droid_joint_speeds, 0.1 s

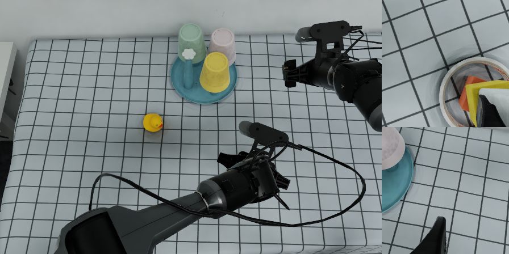R joints 7 97 -72 0 29 2, 457 -249 183, 64 6 -77, 9 -100 -1, 82. L joints -65 119 -93 22 48 -50, 267 -123 94, 37 -20 -91, -46 -89 0, 26. Camera 34 29 845, 41 -3 -91, -7 -100 0

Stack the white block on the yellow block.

[0.00, 0.00, 0.00, 0.00, 0.00, 0.00, 0.17, -0.01, 0.01, 0.00, -0.01, 0.00, 0.04, 0.74]
